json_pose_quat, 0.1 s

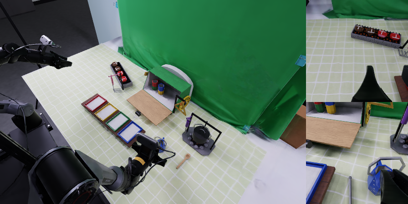R 350 -229 78, 86 24 -45, 28 -96 2, 9. L 275 353 221, 81 3 -58, 3 -100 0, 45. Camera 125 -444 698, 45 48 -75, 74 -68 0
{"right": {"position": [0.350, -0.229, 0.078], "rotation": [0.067, -0.842, -0.123, -0.521], "gripper": 0.009}, "left": {"position": [0.275, 0.353, 0.221], "rotation": [0.009, -0.888, -0.014, -0.459], "gripper": 0.045}}

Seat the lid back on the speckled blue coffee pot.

{"right": {"position": [0.362, -0.228, 0.077], "rotation": [0.074, -0.842, -0.128, -0.518], "gripper": 0.000}, "left": {"rotation": [0.009, -0.889, -0.013, -0.458], "gripper": 0.044}}
